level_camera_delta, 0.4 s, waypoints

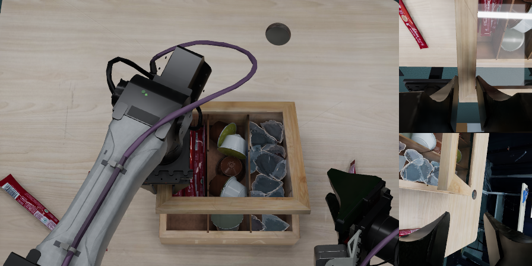R 196 869 206, -74 42 52, -10 -84 54, 46. L -53 887 219, -1 100 3, 100 1 -1, 24. Camera 1058, 0 95 32, 100 0 0

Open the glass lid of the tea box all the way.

R498504499498499501499 L497487495498499498476
